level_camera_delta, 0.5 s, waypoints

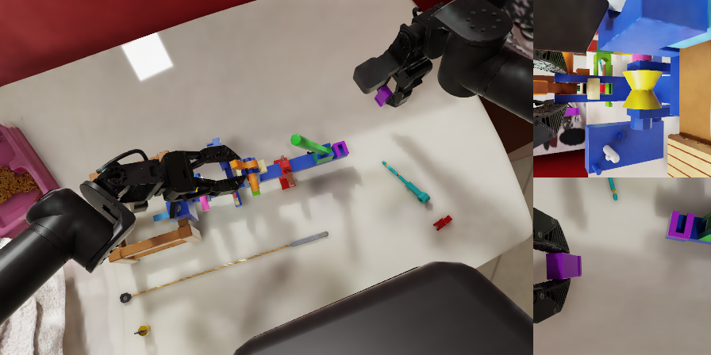R 272 829 403, 0 100 1, -52 -1 86, 26. L -52 772 214, 82 51 26, -31 0 95, 34. Camera 942, 0 97 24, 100 0 0

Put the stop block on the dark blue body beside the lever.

R434496345498523498474 L500500500500500500466
